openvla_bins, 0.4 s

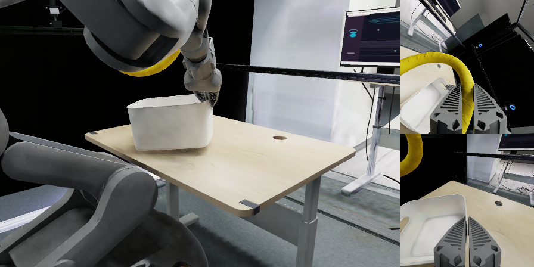R 30 -96 1010, 16 43 89, 97 9 -22, 5. L -175 -397 1044, 90 36 -23, 8 -67 -73, 34. Camera 353, 0 -96 -28

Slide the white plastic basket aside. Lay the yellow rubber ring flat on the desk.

133 140 90 128 162 139 0 122 146 133 159 137 141 0
